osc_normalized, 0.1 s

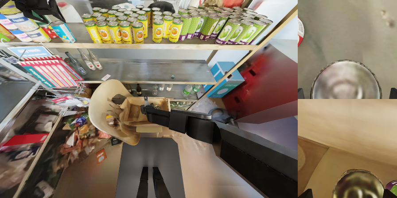R 522 42 -436, 55 14 -82, 24 -97 0, 63. L 735 477 85, 54 12 -83, 20 -98 0, 76. Base. Camera 217 25 246, 49 0 -87, 1 -100 1

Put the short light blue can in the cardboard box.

[0.014, -0.019, 0.092, -0.007, 0.003, -0.005, -0.26, 0.002, 0.002, -0.019, 0.000, 0.000, 0.000, -0.54, 0.000, 0.000, 0.000]
